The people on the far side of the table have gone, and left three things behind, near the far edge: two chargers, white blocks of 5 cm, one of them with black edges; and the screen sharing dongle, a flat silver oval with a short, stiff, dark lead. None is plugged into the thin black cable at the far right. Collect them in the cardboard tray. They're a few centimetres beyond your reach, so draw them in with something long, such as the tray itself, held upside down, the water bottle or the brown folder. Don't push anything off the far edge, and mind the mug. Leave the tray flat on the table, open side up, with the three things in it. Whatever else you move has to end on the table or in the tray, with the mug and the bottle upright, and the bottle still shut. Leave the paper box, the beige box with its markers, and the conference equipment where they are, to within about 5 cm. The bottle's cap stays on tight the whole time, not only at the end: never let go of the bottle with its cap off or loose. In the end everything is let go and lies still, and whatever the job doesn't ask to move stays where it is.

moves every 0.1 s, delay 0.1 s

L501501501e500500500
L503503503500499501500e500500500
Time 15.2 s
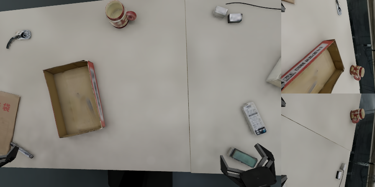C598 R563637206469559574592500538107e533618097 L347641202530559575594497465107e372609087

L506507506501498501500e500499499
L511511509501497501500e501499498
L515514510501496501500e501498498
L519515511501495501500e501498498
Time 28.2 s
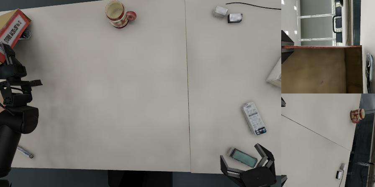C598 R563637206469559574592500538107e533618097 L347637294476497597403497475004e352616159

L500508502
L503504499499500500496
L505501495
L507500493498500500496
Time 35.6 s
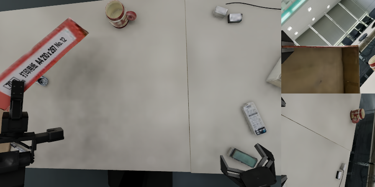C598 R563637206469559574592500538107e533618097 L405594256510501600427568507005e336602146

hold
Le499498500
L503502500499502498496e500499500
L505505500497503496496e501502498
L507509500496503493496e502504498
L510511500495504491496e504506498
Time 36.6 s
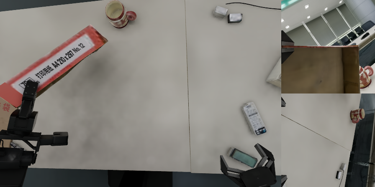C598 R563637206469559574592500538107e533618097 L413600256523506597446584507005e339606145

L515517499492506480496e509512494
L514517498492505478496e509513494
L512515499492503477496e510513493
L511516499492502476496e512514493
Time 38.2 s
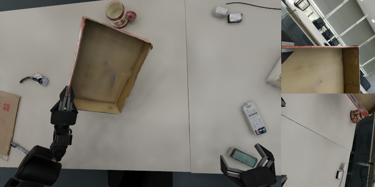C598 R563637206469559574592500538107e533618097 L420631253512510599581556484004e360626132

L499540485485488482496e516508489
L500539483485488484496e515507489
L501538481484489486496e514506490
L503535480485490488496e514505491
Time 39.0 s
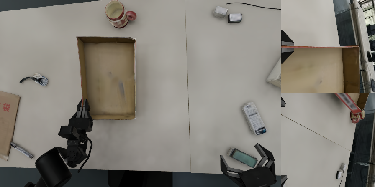C598 R563637206469559574592500538107e533618097 L421658238493547588599514501005e372631125

L506520483490495494496e508502494
L505515486492497496496e506501496
L504511490495498497496e504501497
L503507493497498498496e503500498
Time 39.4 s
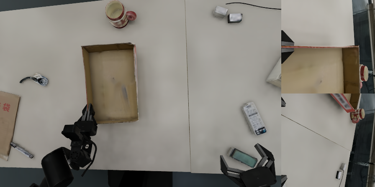C598 R563637206469559574592500538107e533618097 L423665232491558581600506506005e375631123

L502504496e502500499
L502503498
L501502499
L501502499
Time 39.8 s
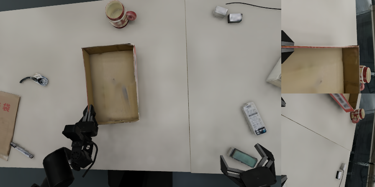C598 R563637206469559574592500538107e533618097 L424666231491559580600506507005e375631123

L501502499
L501502499
L501502499
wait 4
L500505499
L500510499499500499496
L500513499
L499512500
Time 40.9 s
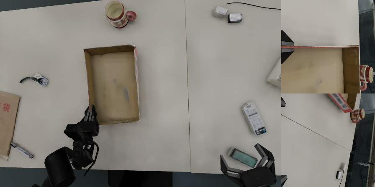C598 R563637206469559574592500538107e533618097 L424669231492560580600505507004e375631122

L499511500
L499511500
L500509500
L500508499
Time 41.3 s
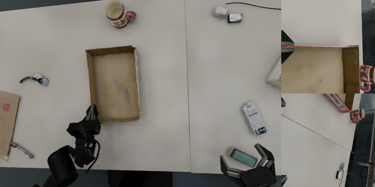C598 R563637206469559574592500538107e533618097 L424673231492560579600504507004e375631122

L500504500500500501536
L499502500500500501536
L499500500500500500529
L499501500500500500510
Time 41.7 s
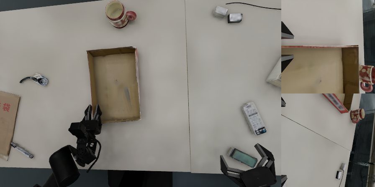C598 R563637206469559574592500538107e533618097 L424674231491560579600505507034e376631122

hold
hold
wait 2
L499495502500500501508
L500489504500500500508
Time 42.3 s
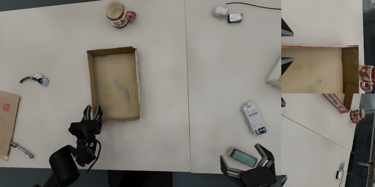C598 R563637206469559574592500538107e533618097 L424675230491560579600505507040e376631122

L501483507501500499513
L501482507501500500509
L502483507501500500513
L502483507501500499509
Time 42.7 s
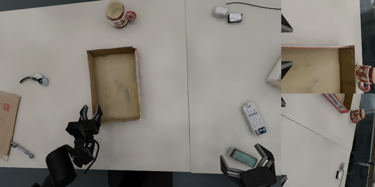C598 R563637206469559574592500538107e533618097 L424670232491561579600506507055e376632124

L501483507501500499514
L501483508501500499510
L500484509501500499513
L499484510501499499509
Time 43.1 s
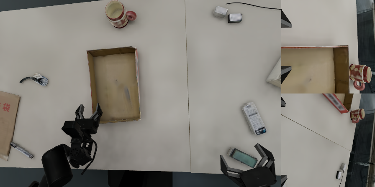C598 R563637206469559574592500538107e533618097 L424665234492561579600505506070e376632126

L498485510501499500513
L498486511501500500509
L498490508501500499506
L499494504
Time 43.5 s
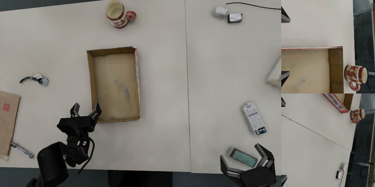C598 R563637206469559574592500538107e533618097 L423660237491560579600506507083e377633129

L501497501
L502498501
L502498500
L502498500
L501498500
hold
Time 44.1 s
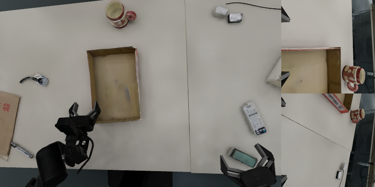C598 R563637206469559574592500538107e533618097 L423659238491560580600505507084e377633129

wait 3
L494502505499498501500e501501504
L475505519499492502500e502502511
L448509537499484503500e503502521
L423510548498477503500e503502530
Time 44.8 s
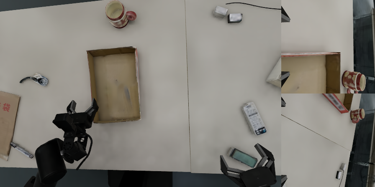C598 R563637206469559574592500538107e533618097 L416661242485561578599506514084e378634133

L406508551497472502500e504501536
L396506547496468499500e505499541
L396506537495466495500e505497542
L403507525495466491500e505495541
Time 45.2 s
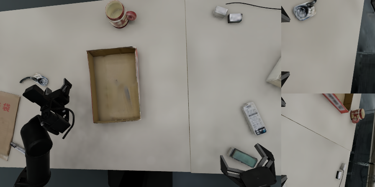C598 R563637206469559574592500538107e533618097 L379665259457565562586508551084e379634146

L418508515495469489500e504493538
L437509506495474488500e503492532
L457508502496481489500e503493525
L475505500498489493500e502496515
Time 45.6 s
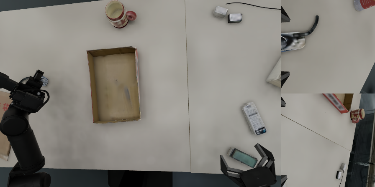C598 R563637206469559574592500538107e533618097 L350669263448576538560501580084e380632159

L490502500499495497500e501498507
L498501500
hold
hold
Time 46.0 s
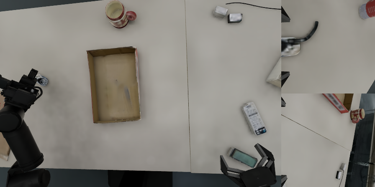C598 R563637206469559574592500538107e533618097 L345669263449579533554499584084e380631162

hold
R499500502e500500500
R497501506501500500500e500501501
R492502513502500501500e501502502
R487504519504501501500e501502504
R483505524504501502500e501503505
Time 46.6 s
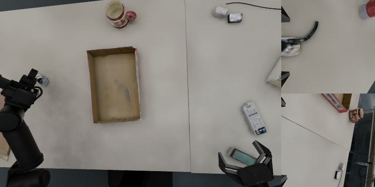C598 R562638209470558576593499537107e533619098 L345669263449579533554500584084e380631162

R478506527504501503500e502504506
R474506531505502503500e502504507
R469507532505502503500e502505508
R464507533505502504500e502505509
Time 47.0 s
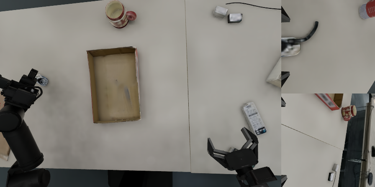C598 R553641220471552581594500534107e534620100 L345669263449579533554500584084e380631162

R460507532505502505500e503505509
R457508530504503505500e502505509
R454510527502503505500e502505510
R451511523501503506500e502505510
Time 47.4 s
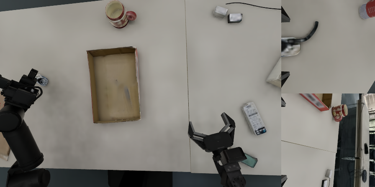C598 R538644232473545585596504528107e535622103 L345669263449579533554500584084e380631162

R450511518500504506500e502505509
R449512513498504506500e502504509
R448513508497503505500e502504509
R448513503496503505500e501504508
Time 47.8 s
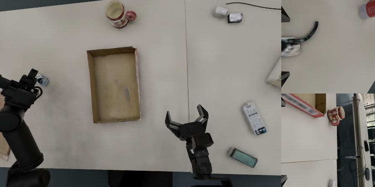C598 R519649238477545586597512520107e535624107 L345669263449579533554500584084e380631162

R449514497495503504500e501503507
R452514493495503503500e501503506
R454513489494502503500e501502506
R458514485493502502500e501502506
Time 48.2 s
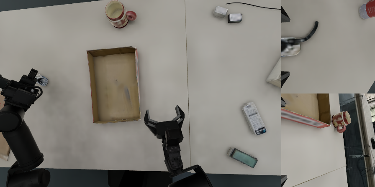C598 R498656235480551584598518512107e536625110 L345669263449579533554500584084e380631162

R463513483493502501500e502502505
R466511482493501500500e501502504
R472510482494500500500e501501504
R476508484495500500500e501501503
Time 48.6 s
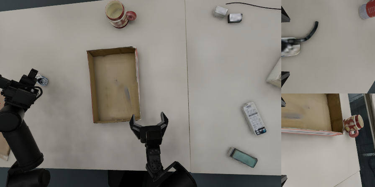C598 R487660228483558579598519508107e536626111 L345669263449579533554500584084e380631162

R482506486496501499500e501501503
R486504490497500499500e501501502
R492503494e501500501
R497501498e501500501
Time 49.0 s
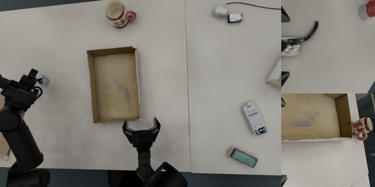C598 R481662223484563576598518506107e536626112 L345669263449579533554500584084e380631162

hold
hold
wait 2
R500504503500500500486
R500508507500500500486
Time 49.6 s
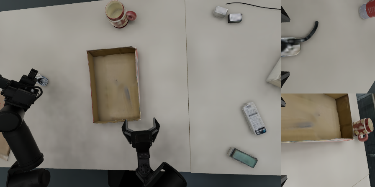C598 R480663223484563576598518506106e536626113 L345669263449579533554500584084e380631162

R499510508500500500475
R498510509500500500483
R498510509500500500475
R498509509500500501483
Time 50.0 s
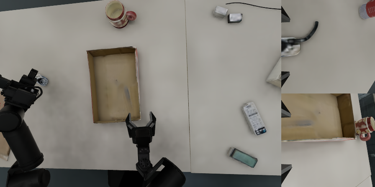C598 R480667226484563576598518506079e536627115 L345669263449579533554500584084e380631162

R498509509500500501475e504503511
R498509509500500500483e504503512
R498509509500499499475
R497509509500499500482
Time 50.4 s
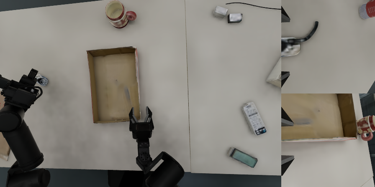C598 R479671229484563576598518506051e536629119 L345669263449579533554500584084e380631162

R497508509500500500489
R498507507
R498505506
R498505506
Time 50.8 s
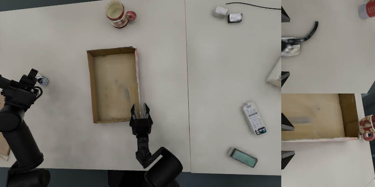C598 R478674232484564575598518506038e535630122 L345669263449579533554500584084e380631162

R498503504501500501463e504500506
R499501502501500501463e505499504
R500501500500500499475
R500499500500500500494
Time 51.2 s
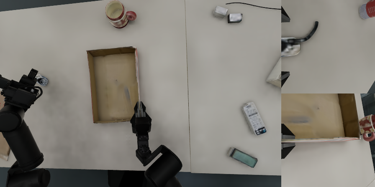C598 R478675233484563576598518506007e535630123 L345669263449579533554500584084e380631162

R500499500500500500494
R500500500500500500494
R500494500
R500488500
R500484502
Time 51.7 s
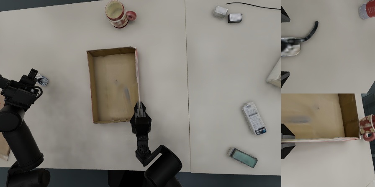C598 R478674233484563576598518506007e535630123 L345669263449579533554500584084e380631162

R500484503
R500483506
R500483508
R500483509
